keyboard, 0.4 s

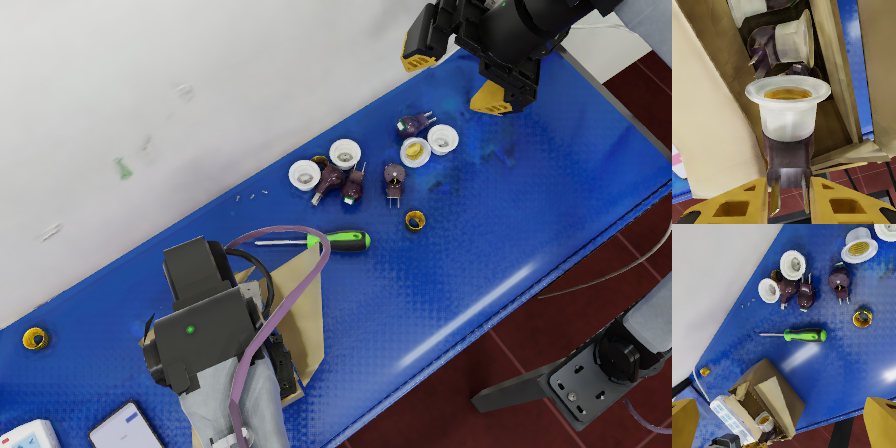R 122 527 375, -46 89 6, 86 46 -22, 82. L -97 666 69, -3 100 -3, 98 4 20, 17. Camera 816, 0 93 36, 100 0 0

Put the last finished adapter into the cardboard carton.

L> a6 f5 k4 e23 l7 x16
